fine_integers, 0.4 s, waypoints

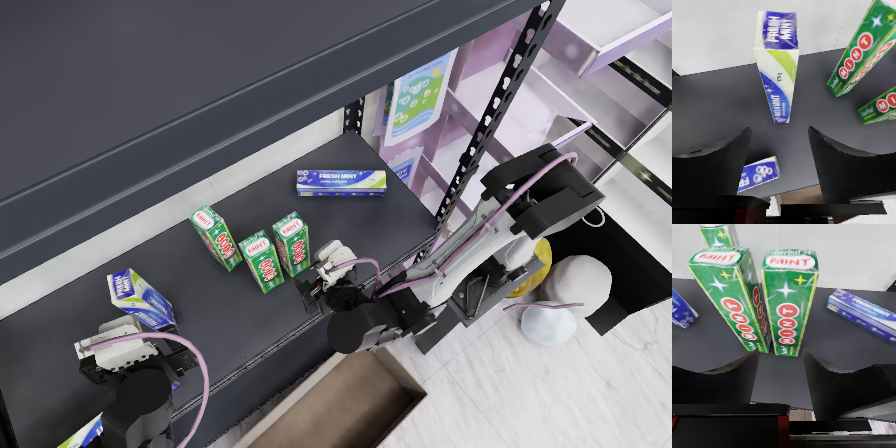R 192 -78 100, 98 12 -15, 12 -99 -1, 59. L 231 204 128, 93 -18 -32, -20 -98 -3, 77. Camera -60 40 795, 38 -27 -88, -58 -81 0
19228,-7776,10028,-23097,-1239,-19920,5935,23066,20370,12799,24611,-2791,17736,7711

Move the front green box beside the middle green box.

17349,-3881,16410,-24145,-2514,-17401,7087,23064,20371,12803,24615,-2791,17733,7771
